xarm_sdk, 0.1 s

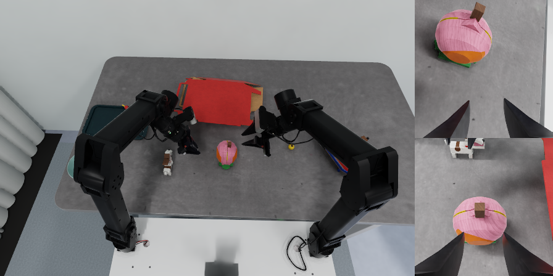R 315 -76 146, 2 75 -66, 100 -2 1, 35. L 281 91 129, -17 -64 -75, -90 -21 39, 31. Camera -137 34 872, 53 2 -85, 3 -100 -1
right.set_servo_cartesian([314.6, -76.4, 146.2, 179.2, -48.3, 89.3])
right.set_gripper_position(342)
left.set_servo_cartesian([280.5, 91.4, 129.0, 152.7, -32.6, -61.1])
left.set_gripper_position(297)

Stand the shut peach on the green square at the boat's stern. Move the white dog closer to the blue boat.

right.set_servo_cartesian([307.2, -66.7, 158.8, 182.6, -51.9, 87.7])
right.set_gripper_position(349)
left.set_servo_cartesian([256.3, 121.2, 125.5, 153.3, -25.6, -55.1])
left.set_gripper_position(369)
